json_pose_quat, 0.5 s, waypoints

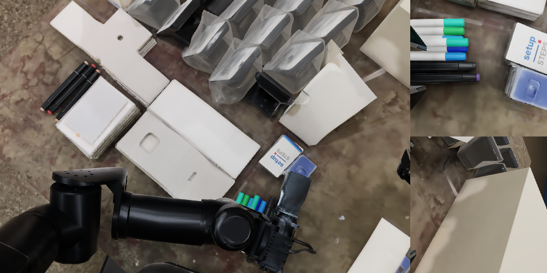R 457 -334 200, 78 20 -59, 25 -97 0, 107. L 211 -98 61, 8 0 -100, -6 -100 -1, 43. Camera 189 33 1093, 16 6 -99, 34 -94 0
{"right": {"position": [0.457, -0.334, 0.200], "rotation": [0.057, -0.884, -0.114, -0.450], "gripper": 0.107}, "left": {"position": [0.211, -0.098, 0.061], "rotation": [0.003, -0.999, 0.032, -0.042], "gripper": 0.043}}

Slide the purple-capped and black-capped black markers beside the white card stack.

{"left": {"position": [0.208, -0.108, 0.059], "rotation": [0.003, -0.999, 0.026, -0.036], "gripper": 0.044}}
